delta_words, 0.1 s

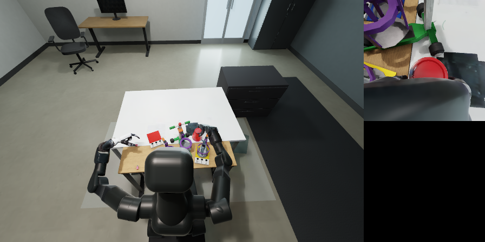R 144 1045 713, -60 79 -8, -14 0 99, 68, tips -55 79 168, -60 163 179, -50 91 113, -69 94 108, -86 95 101. L -349 949 560, 68 70 -21, 41 -13 90, 52, tips -5 111 153, -4 183 159, 16 107 102, 27 112 103, 43 113 105. Camera 1141, 0 78 63, 100 0 0

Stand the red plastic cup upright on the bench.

R down 1 near 1 tipaway 0 close 3t500499500i500500500 L right 0 tipaway 0 open 6t500501500i500500500
